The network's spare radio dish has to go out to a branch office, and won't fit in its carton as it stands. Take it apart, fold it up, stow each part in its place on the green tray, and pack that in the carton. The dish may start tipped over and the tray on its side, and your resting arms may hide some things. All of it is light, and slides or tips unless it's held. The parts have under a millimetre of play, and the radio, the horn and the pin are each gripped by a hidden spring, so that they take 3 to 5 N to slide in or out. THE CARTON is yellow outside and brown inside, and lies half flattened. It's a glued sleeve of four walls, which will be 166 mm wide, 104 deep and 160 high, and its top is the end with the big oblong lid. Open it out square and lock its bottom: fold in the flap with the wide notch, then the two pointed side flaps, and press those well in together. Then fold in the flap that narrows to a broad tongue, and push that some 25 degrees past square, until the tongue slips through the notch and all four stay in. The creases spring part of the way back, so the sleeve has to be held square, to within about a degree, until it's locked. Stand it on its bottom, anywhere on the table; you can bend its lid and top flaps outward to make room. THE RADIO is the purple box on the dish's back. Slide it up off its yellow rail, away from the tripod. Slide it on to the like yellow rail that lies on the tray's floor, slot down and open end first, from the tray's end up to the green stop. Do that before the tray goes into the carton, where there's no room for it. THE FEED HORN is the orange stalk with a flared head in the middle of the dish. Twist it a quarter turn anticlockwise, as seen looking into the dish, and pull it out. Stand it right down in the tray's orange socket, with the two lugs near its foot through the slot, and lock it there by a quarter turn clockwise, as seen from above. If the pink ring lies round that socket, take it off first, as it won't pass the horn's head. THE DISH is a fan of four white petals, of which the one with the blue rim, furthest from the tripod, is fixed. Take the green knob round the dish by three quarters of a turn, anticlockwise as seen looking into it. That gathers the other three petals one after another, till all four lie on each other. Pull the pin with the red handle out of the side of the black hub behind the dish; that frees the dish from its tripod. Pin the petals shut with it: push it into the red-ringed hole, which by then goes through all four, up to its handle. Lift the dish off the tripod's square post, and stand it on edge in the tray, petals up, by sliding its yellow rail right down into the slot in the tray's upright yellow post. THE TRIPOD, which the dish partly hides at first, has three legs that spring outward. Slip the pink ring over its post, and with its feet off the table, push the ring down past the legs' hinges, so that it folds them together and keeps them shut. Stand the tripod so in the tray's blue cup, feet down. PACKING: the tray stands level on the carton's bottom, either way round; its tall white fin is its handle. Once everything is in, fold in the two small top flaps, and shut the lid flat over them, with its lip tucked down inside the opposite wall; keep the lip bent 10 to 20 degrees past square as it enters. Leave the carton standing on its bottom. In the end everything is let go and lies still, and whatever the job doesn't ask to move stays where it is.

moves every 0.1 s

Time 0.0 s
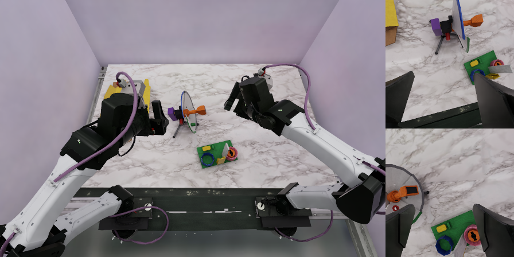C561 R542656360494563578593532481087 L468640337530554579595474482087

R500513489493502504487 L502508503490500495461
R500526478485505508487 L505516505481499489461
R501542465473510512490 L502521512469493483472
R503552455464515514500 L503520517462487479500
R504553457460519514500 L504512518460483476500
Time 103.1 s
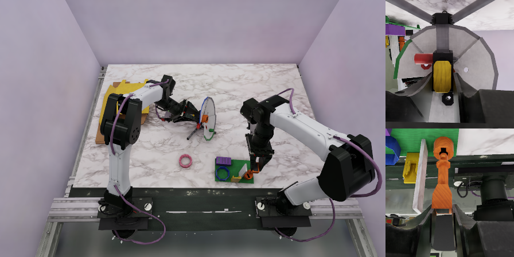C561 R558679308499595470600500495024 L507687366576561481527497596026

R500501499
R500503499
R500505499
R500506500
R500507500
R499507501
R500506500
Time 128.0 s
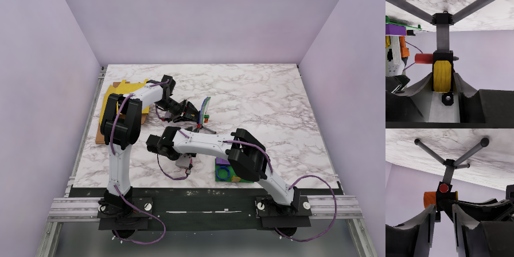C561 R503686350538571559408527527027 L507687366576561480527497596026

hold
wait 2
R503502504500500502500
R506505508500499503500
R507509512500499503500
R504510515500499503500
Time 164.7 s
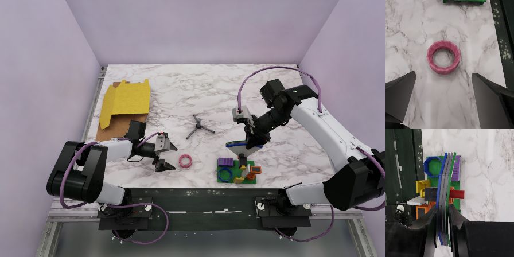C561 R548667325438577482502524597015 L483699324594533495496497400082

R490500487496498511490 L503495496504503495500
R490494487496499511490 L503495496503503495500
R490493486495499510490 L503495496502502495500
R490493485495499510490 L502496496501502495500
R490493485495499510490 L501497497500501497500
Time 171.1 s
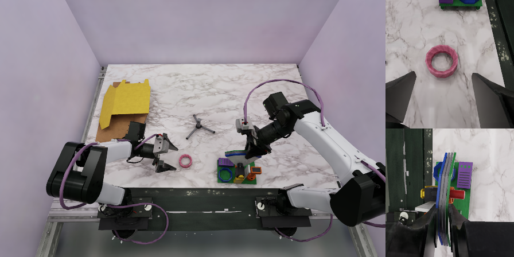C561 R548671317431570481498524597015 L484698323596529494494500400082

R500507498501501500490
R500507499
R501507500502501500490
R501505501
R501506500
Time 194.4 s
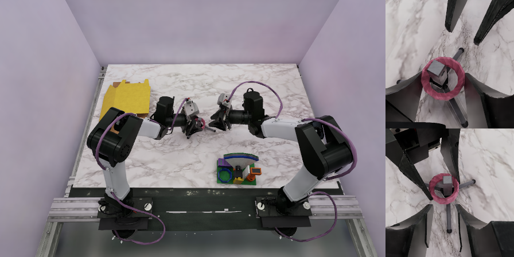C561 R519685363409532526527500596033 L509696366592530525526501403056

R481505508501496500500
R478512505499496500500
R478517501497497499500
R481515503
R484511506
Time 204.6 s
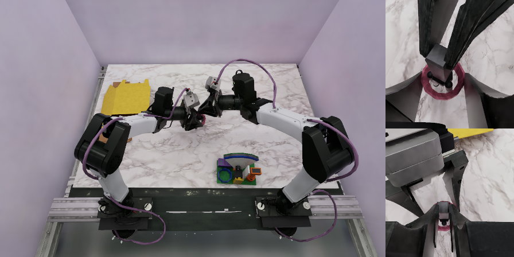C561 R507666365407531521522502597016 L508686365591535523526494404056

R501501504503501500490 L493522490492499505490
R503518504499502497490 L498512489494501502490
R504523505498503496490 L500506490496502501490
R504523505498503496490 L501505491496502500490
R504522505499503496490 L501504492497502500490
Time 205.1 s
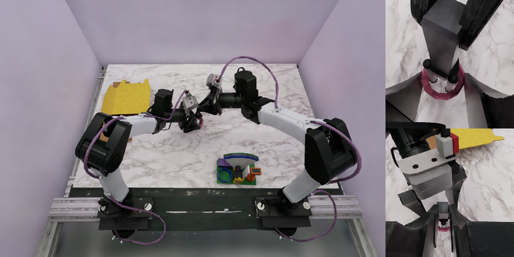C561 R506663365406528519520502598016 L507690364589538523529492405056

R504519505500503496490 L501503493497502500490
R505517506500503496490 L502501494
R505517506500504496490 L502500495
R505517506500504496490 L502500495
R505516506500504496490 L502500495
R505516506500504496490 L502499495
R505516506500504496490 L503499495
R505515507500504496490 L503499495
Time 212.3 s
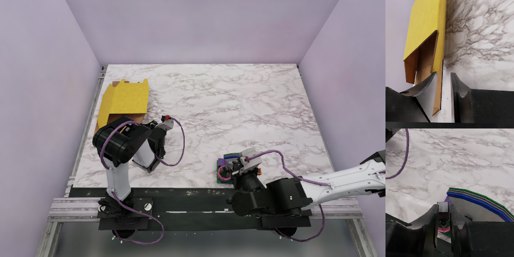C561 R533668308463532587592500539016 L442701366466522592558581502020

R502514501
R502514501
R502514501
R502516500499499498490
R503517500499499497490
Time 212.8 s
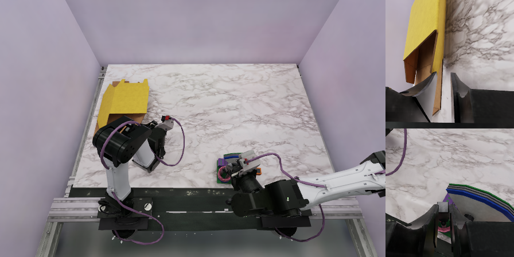C561 R533672308463532587592500539016 L442701366466522591558581502020

R503516500499499497490
R503516499499498496490
R503515499498498496490
R503516499498498496490
R503515499498498496490
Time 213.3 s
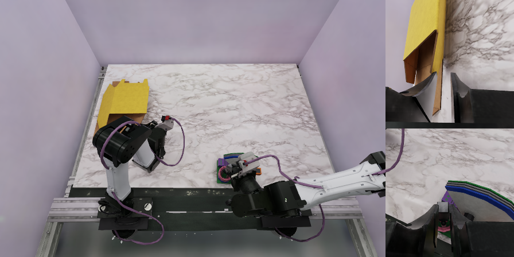C561 R534674308462532587592500540016 L442701366466522591558581502020

R503516498498498495490
R503517498497497494490
R504517498497498494490
R504516498497498494490
R505516498497498494490
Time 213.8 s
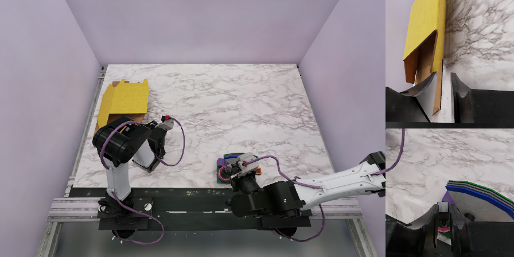C561 R533675308462531587592499540016 L442701366466522591558581502020

R505516498496498495490
R505516498496498495490
R505516498496498494490
R505516498497498494490
R505516498497498494490
R505516498496498495490
R504510499498499497490
R502505499500499498490
R502503500500500498490
R501502500500500499490
R503503500500500498514
R506504500500501498513
R509500498500501497512
R512495496500502497500
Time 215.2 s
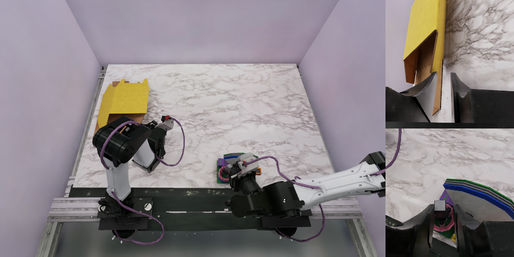C561 R535676308464533587592497539028 L442701366466522591558581502020

R512488494
R509480493
R508475494502503502500
R510474495502503502500
R512476494502503500500
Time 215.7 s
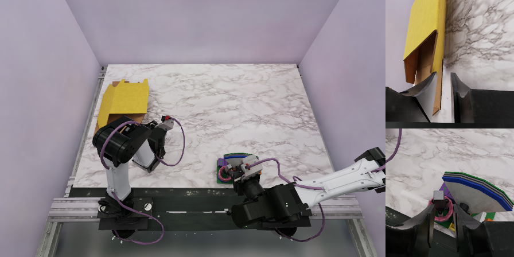C561 R537673304464536586592496540028 L442701366466522591558581502020

R515477494500503498500
R518480493495506489500
R521484493489508481500
R521489491478511474489
R522496490469513470489
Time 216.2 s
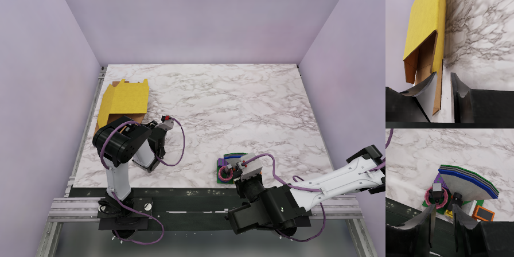C561 R539667301477550583593487534022 L442701366466522591558581502020

R522498492462515471491
R519501490457513473500
R517502493456512480500
R515500495456512486500
R514500499457513493500
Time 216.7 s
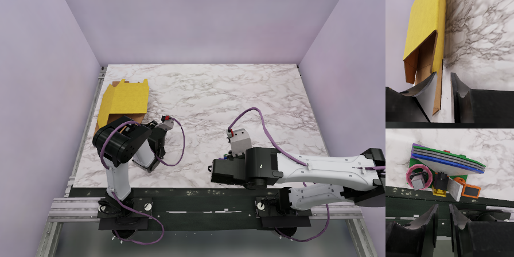C561 R543667304510585552596478516018 L442701366466522592558581502020

R513500500457514499500
R514502501458514505500
R514502500459514510500
R511500497463511515500
R507498495467509519500
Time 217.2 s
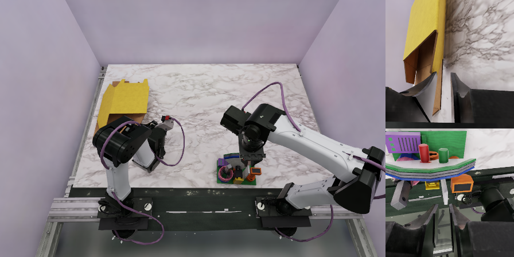C561 R550671310512599507599488496018 L442701366466522592558581502020

R505497493475505518500
R504497493480502516500
R502497491486498511500
R499497490491497507500
R498497490494496504500
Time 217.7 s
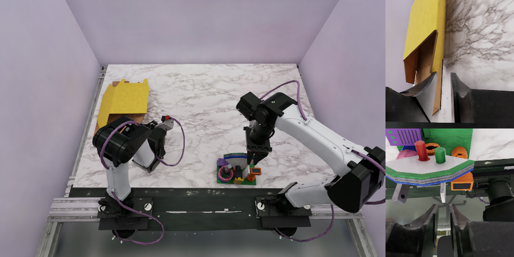C561 R553671312499600490600500490018 L442701366466522592558581502020

R498497491495497503500
R499497492496498502500
R499497492496498502500
R500497493497499501500
R501497494
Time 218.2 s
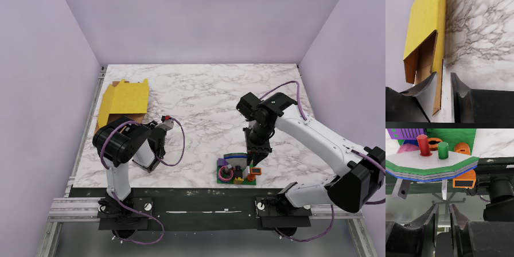C561 R552670310497599487600502493018 L442701366466522592558581502020

R501498496
R501499498
hold
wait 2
R498504498502499498500
R496508496503498497500
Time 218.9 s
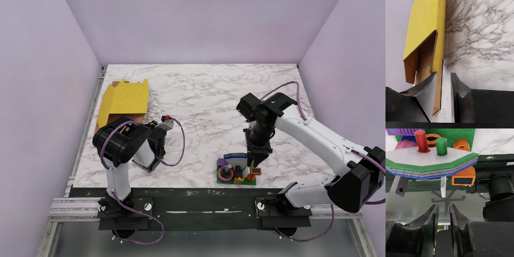C561 R552670309497599485600502494018 L442701366466522592558581502020

R497515495503498497500
R497517499504500498500
R498517504505502499500
R497514507506502500500
R496511508506502501500
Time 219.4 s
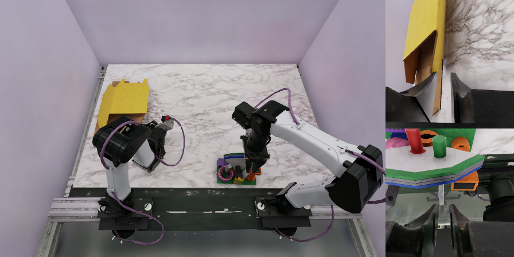C561 R552676305501599483600499496018 L442701366466522592558581502020

R496510507505501501500
R496510507505501501500
R497510506505501501500
R497510506505501501500
R497507506505501501500
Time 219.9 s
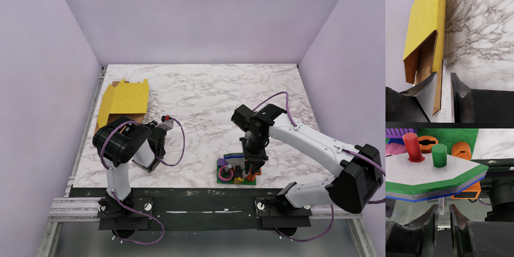C561 R552680305500599484600499496018 L442701366466522592558581502020

R496504506505501501500
R496501506505501501500
R497501506504502500500
R498500506504502500500
R498500506504502500500
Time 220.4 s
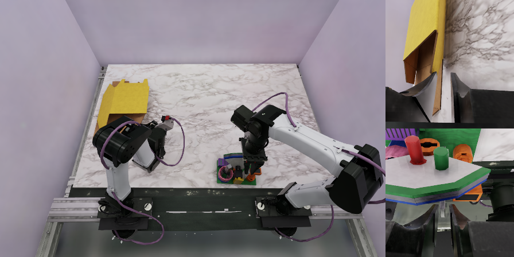C561 R552680306500599485600500496018 L442701366466522592558581502020

R498500505504501500500
R499500504503501500500
R499500502
hold
hold
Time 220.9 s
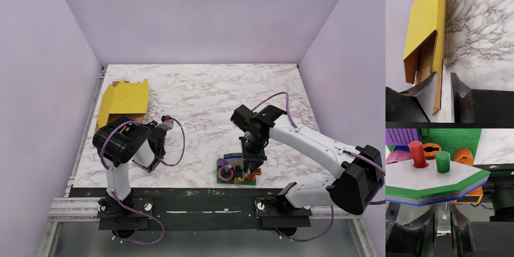C561 R551680307500599488600500494018 L442701366466522592558581502020

R500500500500500500482
R500500500500499500482
R500500500500499500490
R499500500499499501495
R499500500499500501495
R499500500499500501495
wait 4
R502494499499493499495
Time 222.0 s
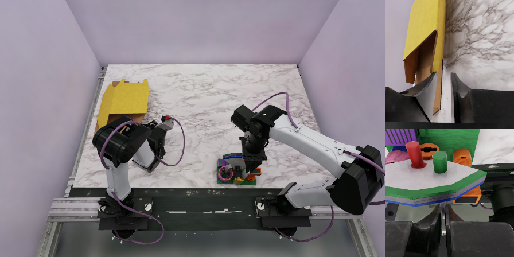C561 R551680307500599488600499495006 L442701366466522592558581502020

R505487498498486499495
R502485503499474499495
R501482508500464500495
R496486511501458500495
R495489512501455500495
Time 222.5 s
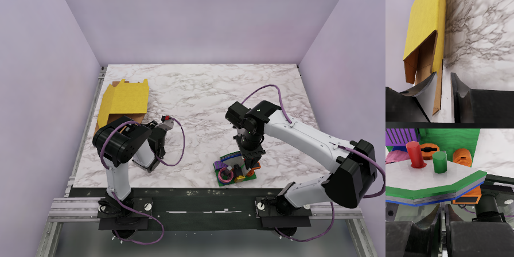C561 R550678310503599489597500526006 L442701366466522592558581502020

R496492511500455499495
R496493511499455499495
R495492512499455499495
R494492512500455499495
R492492512500455499495
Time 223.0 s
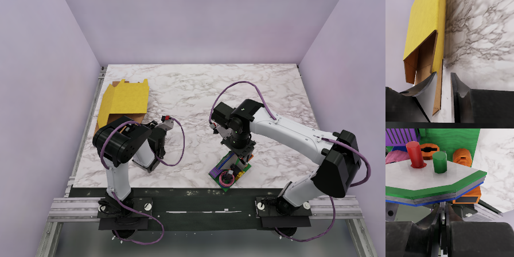C561 R547678314508599492574500567006 L442701366466522592558581502020

R491492512500455499495
R489492513500455498495
R488492513500455498495
R487492512500455498495
R487492511500455498495
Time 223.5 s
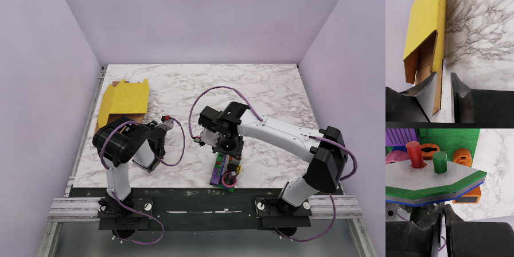C561 R541678318510599497526500596006 L442701366466522592558581502020

R485492511501455498495
R484492511501455499495
R482492511501455499495
R480492511501454499495
R479492511502454499495
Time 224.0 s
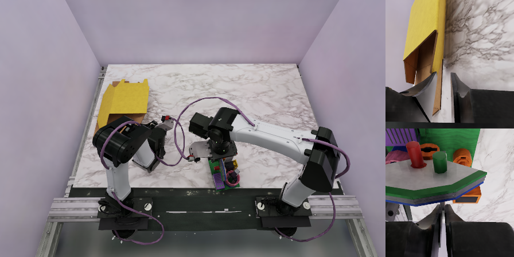C561 R534678320511599502475501597006 L442701366466522592558581502020

R478493510502454499495
R478492508502455500495
R478492507502457500495
R478492505502458500495
R478492504503459500495
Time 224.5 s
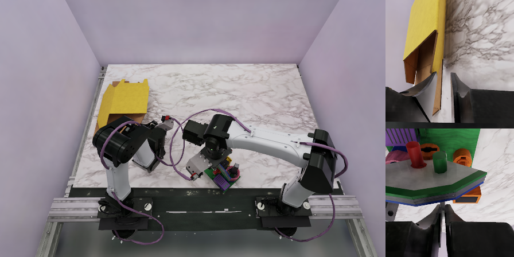C561 R528678321508600506434501575006 L442701366466522592558581502020

R479492503503459500495
R481492502503460500495
R483492501503461499495
R485493500503461499495
R489494499503465499494
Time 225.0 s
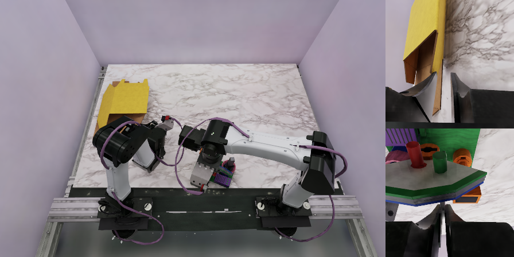C561 R519679320503600508406500535006 L442701366466522592558581502020

R492495499503470500495
R495496500503478500495
R497495501504484501495
R498499501504490502495
R499504501503493502495
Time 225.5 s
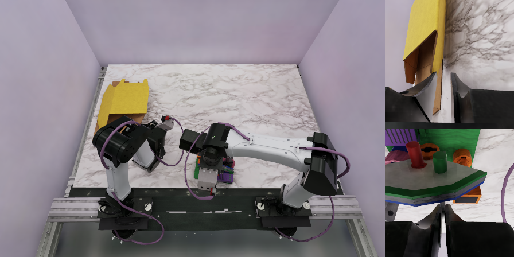C561 R518680320503600509401501514006 L442701366466522592558581502020

R500503500502496501495
R499503500502497501495
R498502501
R498502500
R498502501
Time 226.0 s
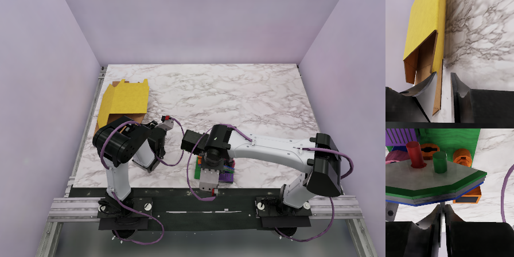C561 R518680320502599510401500513006 L442701366466522592558581502020

R498502501
R498502501
R498502501
R498502501
R498502501
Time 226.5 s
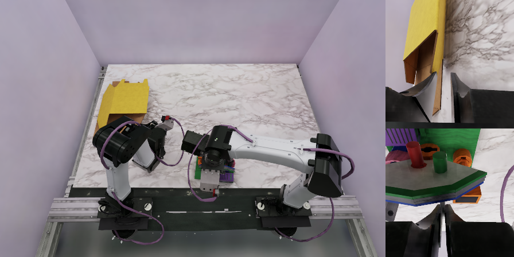C561 R519680320502599511401500511006 L442701366466522592558581502020

R498502501
R499501501 L497500500500502500500
R501501501500501500495 L493499500500504500500
R501501502500501500514 L488500501499504500500
R501501502500501500514 L485501502499504500500
R501500502500501500513 L489500509500504501500
R502499501 L493500514501504501500
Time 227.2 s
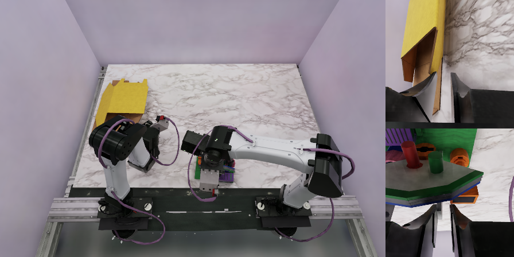C561 R518681320500599512401499511019 L437702367468524592559581500020

R507500499499501497500 L496501517501504501500
R509500498498502496500 L498503520501504501500
R510490495498501496500 L499501524502504501500
R511480492498501495500 L499501525503504501500
R509469490497501496500 L499501524504505501500
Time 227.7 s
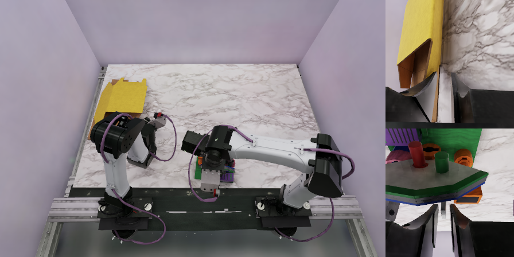C561 R519680319502599511401501511019 L434704372469524592559581498020

R504460491498502499500 L499500524504506501500
R503464493494506502500 L499500524503508501500
R505472495491511504500 L500498525502509501500
R511481504484522509500 L501498524502509501500
R514487512478530514500 L503500522501509501500
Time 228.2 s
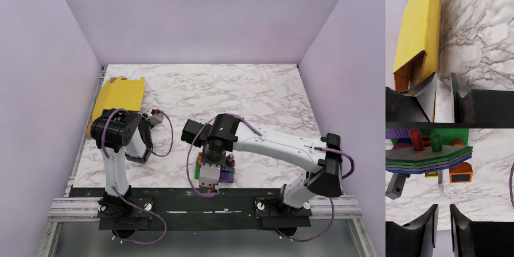C561 R519670321497600504402496520019 L431705380474523594559580497020

R518493523475537518481 L505501516500508501500
R517494526475539522481 L505501511500506501500
R515496528476539525488 L505500507500504501500
R513497530477538528500 L504500505500503501500
R515501532478538530500 L503500505
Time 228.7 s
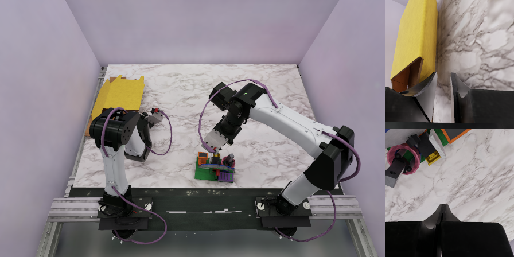C561 R530671336472595486426488567000 L432706382478523595560580494020

R515502535480537531500 L503500505
R515503539482537533500 L502500504
R515502544484536535500 L502501502
R517503549486535537500
R520506554487535539500
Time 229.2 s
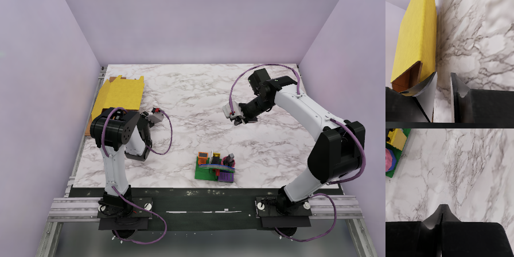C561 R544676354437578494473485595000 L432705383480523595559581493020

R526512558488533538500
R531515561490532538500
R535518559492529533500
R538521556493526529500
R533516551495518524500
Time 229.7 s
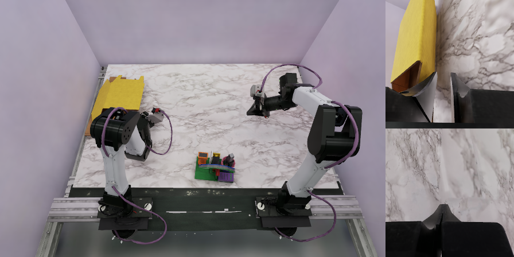C561 R561687373419556517516493599000 L432705383480523595559581493020

R528511548498513521500
R518500541501507516500
R512490535503504512500
R503485523503501510500
R499485513502500508500
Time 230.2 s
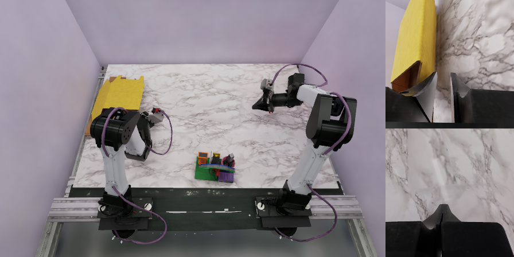C561 R571694387415546526528497596000 L432705383480523595559581493020

R497488505500500508500
R496490502499500507500
R497490502499500507500
R497490502499500507500
R498491502499500506500
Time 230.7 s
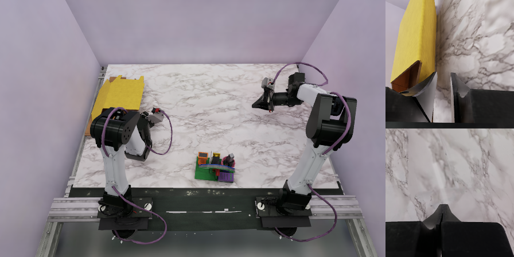C561 R571692387413543526528498596000 L432705383480523595559581493020

R498494501499500504500
R498497500
hold
hold
hold
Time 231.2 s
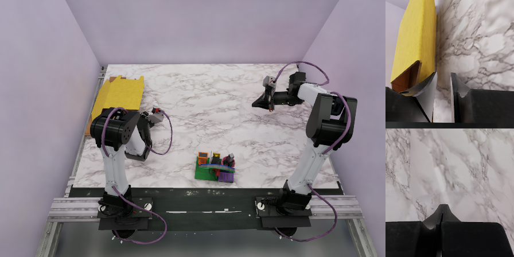C561 R570691387412540526528500596000 L432706383480523595559581493020

hold
L501500492498498501500
L502500483497496501500
L502497475495496501500
L503493468495497500500
L500490466495498500500
L497489468496498499500
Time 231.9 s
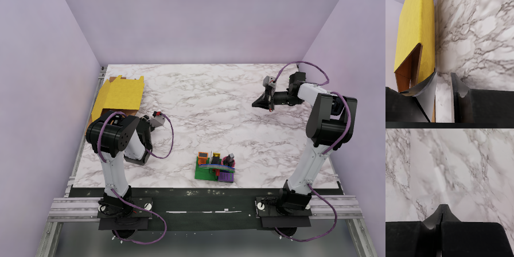C561 R570691387412540526528500596000 L433704375478528594557582489020

L497493476497499499500
L493495480497501499500
L491497484497503500500
L489497484497504500500
L490495487498505500500
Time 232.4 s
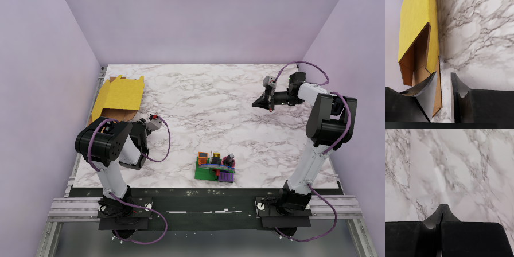C561 R570691387412540526528500596000 L430702370479531593557581486020

L491492492499506500500
L491490497499507501500
L494492498499506501500
L498495497498505501500
L503499496498504501500
